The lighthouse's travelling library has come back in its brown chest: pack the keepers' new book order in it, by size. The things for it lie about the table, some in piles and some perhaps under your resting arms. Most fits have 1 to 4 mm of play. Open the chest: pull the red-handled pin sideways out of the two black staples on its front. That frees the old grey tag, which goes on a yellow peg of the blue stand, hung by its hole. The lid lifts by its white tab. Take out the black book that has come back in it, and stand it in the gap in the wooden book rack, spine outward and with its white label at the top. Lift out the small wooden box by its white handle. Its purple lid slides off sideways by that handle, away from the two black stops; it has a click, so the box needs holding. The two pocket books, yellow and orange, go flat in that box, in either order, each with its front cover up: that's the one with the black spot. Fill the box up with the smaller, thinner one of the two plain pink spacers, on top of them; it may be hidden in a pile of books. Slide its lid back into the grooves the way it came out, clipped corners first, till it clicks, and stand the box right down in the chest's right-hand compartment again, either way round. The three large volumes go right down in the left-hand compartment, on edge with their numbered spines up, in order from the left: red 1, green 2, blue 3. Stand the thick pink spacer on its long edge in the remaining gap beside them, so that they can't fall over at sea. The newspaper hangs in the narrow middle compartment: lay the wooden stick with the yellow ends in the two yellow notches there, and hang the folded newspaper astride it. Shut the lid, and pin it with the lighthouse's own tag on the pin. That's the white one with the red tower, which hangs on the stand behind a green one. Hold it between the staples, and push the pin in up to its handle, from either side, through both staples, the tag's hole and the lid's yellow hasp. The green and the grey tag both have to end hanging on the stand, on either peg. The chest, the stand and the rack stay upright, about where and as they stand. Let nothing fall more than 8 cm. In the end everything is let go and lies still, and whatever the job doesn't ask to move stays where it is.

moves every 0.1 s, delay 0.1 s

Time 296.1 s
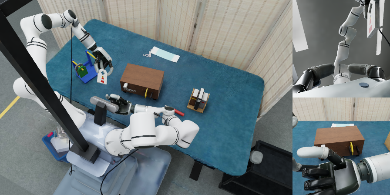C558 R457726394447419523425558531023e543708333 L447721425513511401569571517053e397643427

L512488469491507506490e515500500
L506493481494505504490e507501500
L505494485496504502490
L507494485495503503490
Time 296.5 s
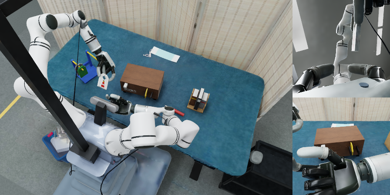C558 R457726394447419523425558531023e543708333 L450718416506502400565576505053e402642426

L506494484495504503490
L504496487497504502490
L503497491497502502490
L503497492497502502490
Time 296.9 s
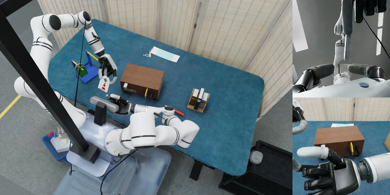C558 R457726394447419523425558531023e543708333 L452716411502496400562578498053e405642426

L502497493498502502490
L503497493498502501490
L502497493498502501490
L502497493498501502490
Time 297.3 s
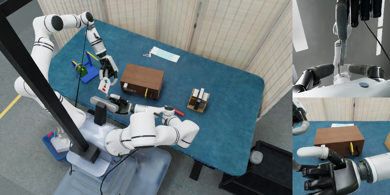C558 R457726394447419523425558531023e543708333 L453715408499493400561579494053e407643426

L501498496
L500500498
hold
hold
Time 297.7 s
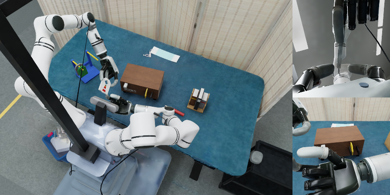C558 R457726394447419523425558531023e543707334 L454714407499493400560580494053e408642426

R497494502499499499500
R494488503499497498500
R493486502499497499500
R493487503499497499500
R494489503
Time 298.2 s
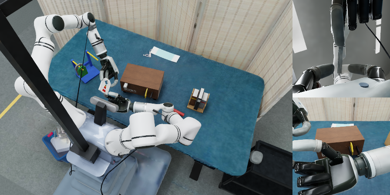C558 R454721395444420523425560527023e545705336 L454715407499493400560580494053e408642426

R496489503500498499500
R497493502
R498494502
R499497501500499500478
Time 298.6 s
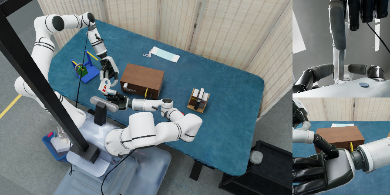C558 R453718396443421522425561525023e546702338 L454715407499493400560580494053e408642426

R500499500500499500478
hold
hold
hold
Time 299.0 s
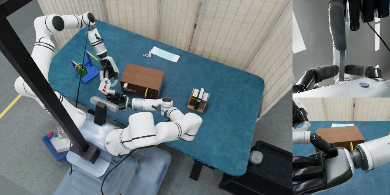C558 R453717396443421521425561525007e546702338 L454715407499493400560580494053e408642426

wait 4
L499500500500501500532
L499500500500501500532
L499500499500500500525
L501500500500500499506
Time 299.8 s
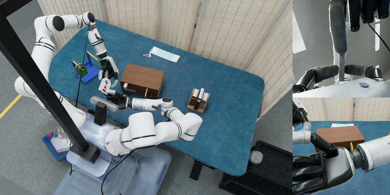C558 R453718396443421521425561525007e546702338 L454715407499492400559580493070e408643426

hold
hold
hold
hold
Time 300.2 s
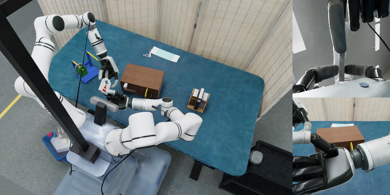C558 R453718396443421521425561525007e546702338 L454714407499493400560580493071e409645426

hold
L500501512
L500502524
L506499525502500498500
L510495519502502496500
L520488504504504492495
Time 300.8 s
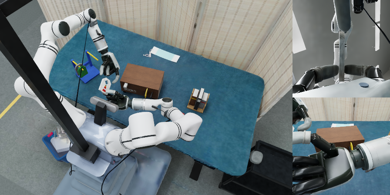C558 R453718396443421521425561525007e546702338 L456714416497494400562578494071e411649427

L525484490506505490495
L524482487506504490500
L521485488508504488494
L519488487509506486494
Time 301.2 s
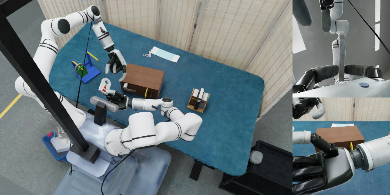C558 R453718396443421521425561525007e546702338 L464709411490504401573568495070e412644425

L519488487509506485494
L516490487510506485500
L513491488510506485500
L512492489509506485500e481489497
